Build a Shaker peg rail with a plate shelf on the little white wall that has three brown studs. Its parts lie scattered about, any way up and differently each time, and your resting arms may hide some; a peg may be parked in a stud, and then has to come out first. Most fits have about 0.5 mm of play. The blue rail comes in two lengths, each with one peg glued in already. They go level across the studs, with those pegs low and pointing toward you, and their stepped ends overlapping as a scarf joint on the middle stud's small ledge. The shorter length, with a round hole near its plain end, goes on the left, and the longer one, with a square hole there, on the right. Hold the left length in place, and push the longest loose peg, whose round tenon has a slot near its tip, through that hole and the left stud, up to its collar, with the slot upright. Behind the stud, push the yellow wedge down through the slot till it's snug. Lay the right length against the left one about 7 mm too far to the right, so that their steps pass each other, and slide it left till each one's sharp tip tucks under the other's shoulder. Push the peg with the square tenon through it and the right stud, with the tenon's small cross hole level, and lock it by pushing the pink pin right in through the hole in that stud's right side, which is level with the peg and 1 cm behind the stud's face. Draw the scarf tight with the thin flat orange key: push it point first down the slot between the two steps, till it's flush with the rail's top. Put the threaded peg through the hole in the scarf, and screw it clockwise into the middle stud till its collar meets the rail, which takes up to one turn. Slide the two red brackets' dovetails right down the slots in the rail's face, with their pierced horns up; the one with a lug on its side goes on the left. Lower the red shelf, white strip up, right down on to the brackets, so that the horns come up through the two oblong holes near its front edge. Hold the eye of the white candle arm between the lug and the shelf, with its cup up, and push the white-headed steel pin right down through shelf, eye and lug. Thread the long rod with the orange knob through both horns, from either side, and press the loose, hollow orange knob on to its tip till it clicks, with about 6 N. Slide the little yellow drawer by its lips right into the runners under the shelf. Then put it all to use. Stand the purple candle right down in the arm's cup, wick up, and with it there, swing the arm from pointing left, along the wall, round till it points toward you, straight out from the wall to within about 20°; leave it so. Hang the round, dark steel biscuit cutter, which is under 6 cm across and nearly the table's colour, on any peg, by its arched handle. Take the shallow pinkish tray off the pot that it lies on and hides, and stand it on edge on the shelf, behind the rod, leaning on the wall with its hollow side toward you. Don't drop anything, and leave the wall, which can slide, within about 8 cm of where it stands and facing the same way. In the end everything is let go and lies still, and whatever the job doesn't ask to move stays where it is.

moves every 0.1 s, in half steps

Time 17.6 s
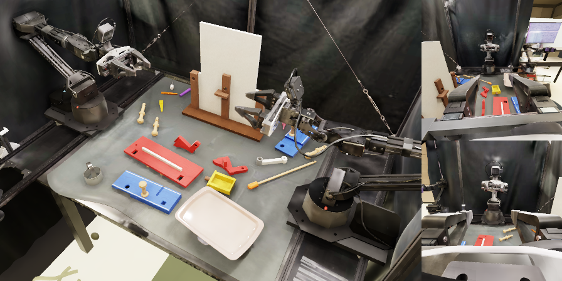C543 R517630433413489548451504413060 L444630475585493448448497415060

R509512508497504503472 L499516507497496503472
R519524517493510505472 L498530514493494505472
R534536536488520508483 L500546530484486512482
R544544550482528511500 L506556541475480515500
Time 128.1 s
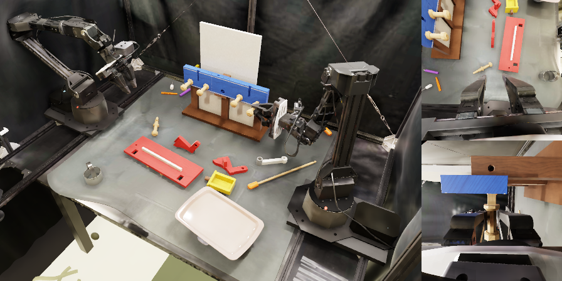C543 R533674484427499568498400497013 L430660492552582477458501409033

R523502529499508501490
R500500500500500500490
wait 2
R503500503
R506500505
R507500507497504500490
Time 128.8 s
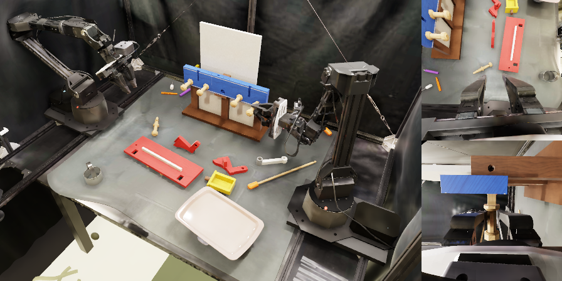C543 R533674484427499568498400497012 L430660492552582477458501409033

R510500509497506500490
R512498511499506501490
R515498513499508501490
R516496518499508501490
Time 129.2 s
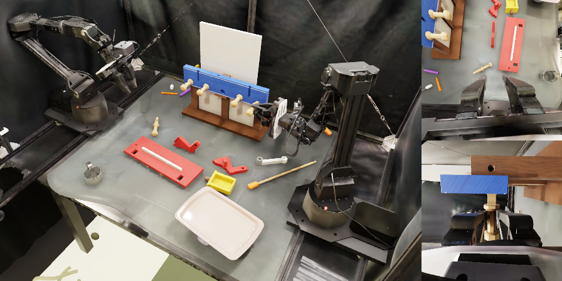C543 R533674484427500568498400497012 L430660492552582477458501409033

R518496516499508501490
R521496516499508501490
R521498516499508501490
R521500516500508503490
R519502517500508503490
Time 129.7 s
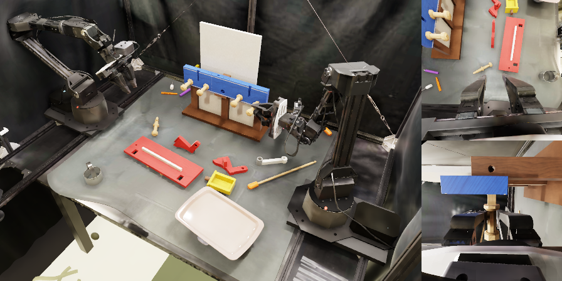C543 R533674484427500569498400498012 L430660492552582477458501409033

R516502518499506501490
R515502519500506500490
R514500521500506500490
R517498520499506501490
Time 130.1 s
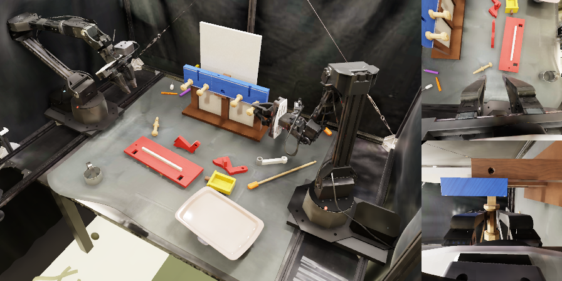C543 R533674485428499569498400498012 L430660492552582477458501409033

R518496519499506501490
R519496517
R521498516500506500490
R522498517500506500490
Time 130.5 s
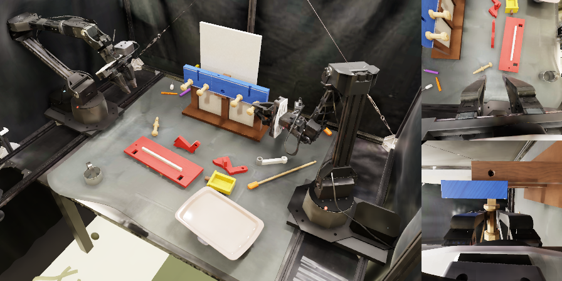C543 R534674485428500569498400498012 L430660492552582477458501409033

R522500517499506501490
R519502517499506501490
R518502519499506501490
R515500522499506501490
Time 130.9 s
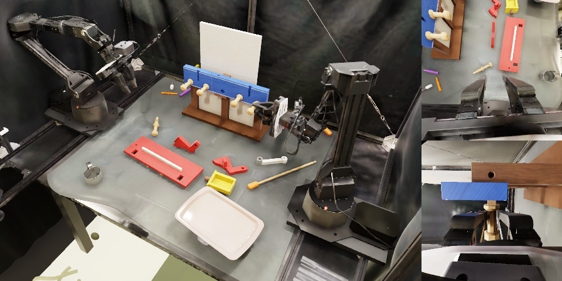C543 R534674486428500569498400498012 L430660492552582477458501409033

R514500521499506501490
R515498519499506501490
R516498518
R519496517
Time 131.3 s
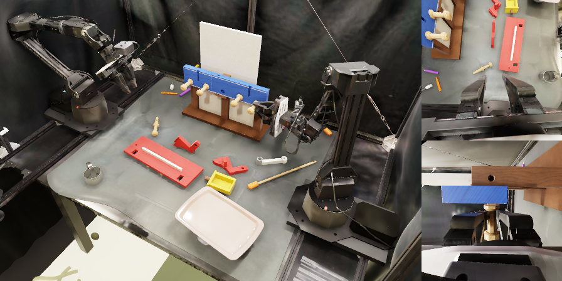C543 R534674486428500569498400498012 L430660492552582477458501409033

R522496517
R522498517
R522502517
R519502517
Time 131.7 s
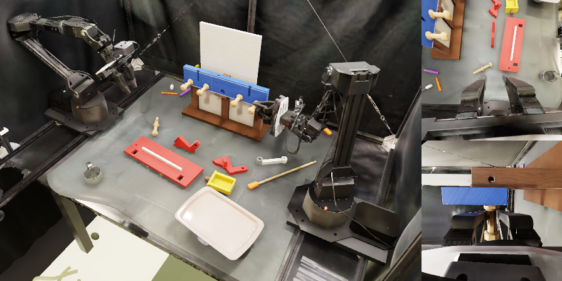C543 R535674487427500569498400498012 L430660492552582477458501409033

R517504520500506500490
R518502522500506500490
R515500522
R515502516
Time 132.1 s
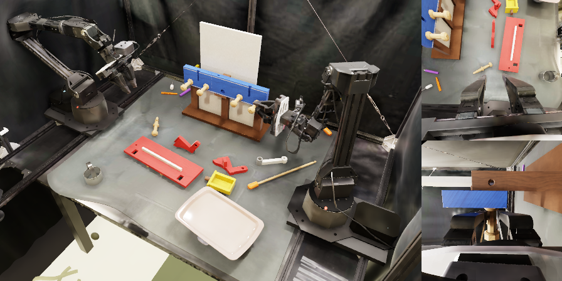C543 R535674487428500569498400498012 L430660492552582477458501409033

R515500513
R516500515
R516500515
R516500515
R514500515
R514500515
R515500513
R515500513
R515500513
R509500508499502501514
R501500501500500500512
R500500503500500500509
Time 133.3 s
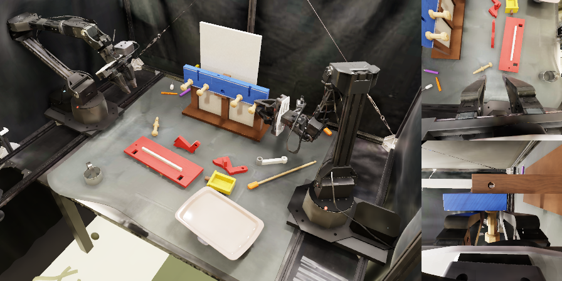C543 R536674488428500570498400498023 L430660492552582477458501409033

R496500499
R497500492
R499502486
R503502479
R502502474
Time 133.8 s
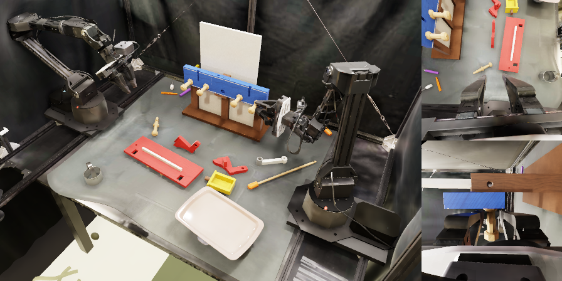C543 R537675487429500570498400498023 L430660492552582477458501409033

R505500462
R507498450
R507496450
R506494454
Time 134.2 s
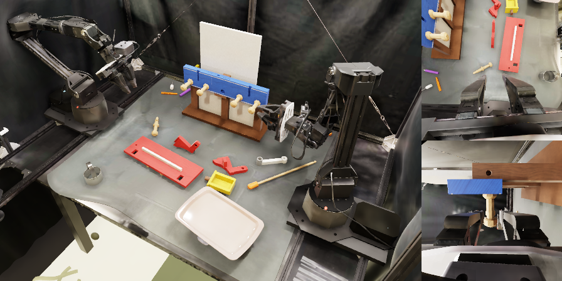C543 R539675480429500570498400498023 L430660492552582477458501409033

R501496469
R499496483
R497498489
R497498492
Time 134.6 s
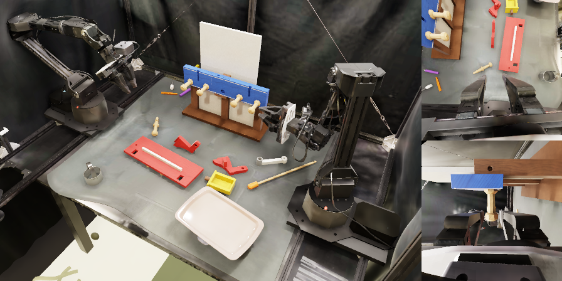C543 R539675478429500570498400498023 L430660492552582477458501409033

R497498492
R497498492
R497498494
R497498497
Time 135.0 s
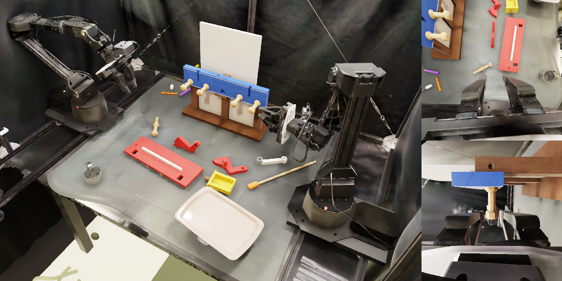C543 R539674478428500569498400498023 L430660492552582477458501409033

hold
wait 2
R501502496500502494500
R501504493501504487500
R505500488503508481500
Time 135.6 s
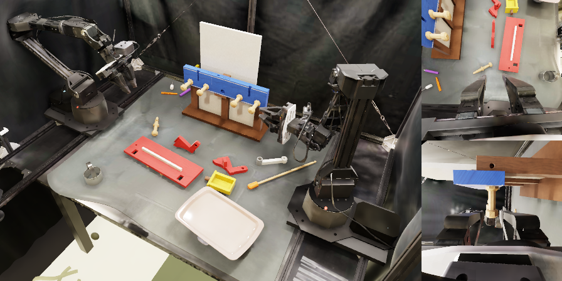C543 R540674477429502571494400497023 L430660492552582477458501409033

R505496486506508478500
R508494483508510470500
R510496482510512466500
R518496484513514453500
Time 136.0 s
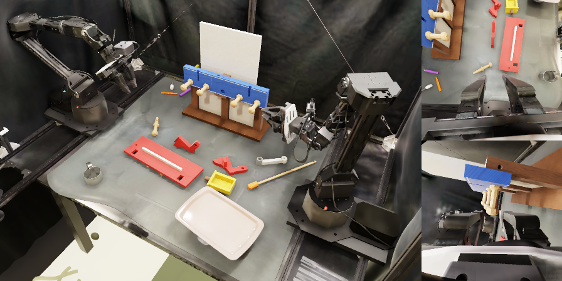C543 R542673474436510576474404491023 L430660492552582477458501409033

R523496483515516444500
R528494490519516431500
R531494493519516423500
R527486494517510421500
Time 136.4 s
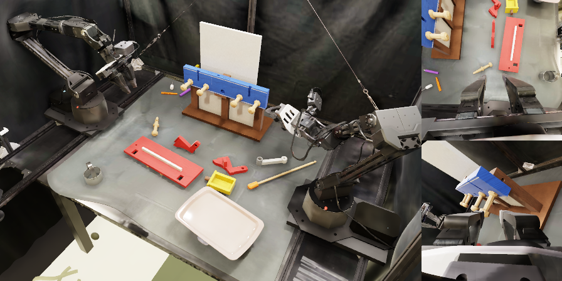C543 R548671472451524584434427482023 L430660492552582477458501409033

R522480493513506426500
R510476474505494429500
R499478450496486432500
R496498427485476436500
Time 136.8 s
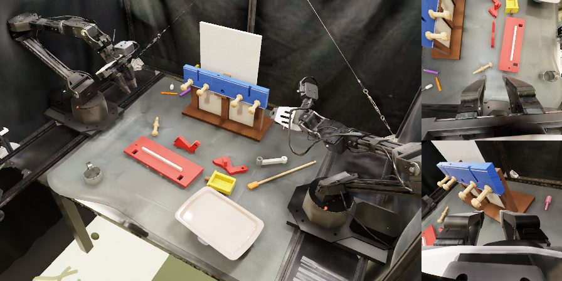C543 R551668465462540583410465476023 L430660492552582477458501409033

R498516412478468437500
R493516397470460449500
R489508390469454456500
R484486405474452463500
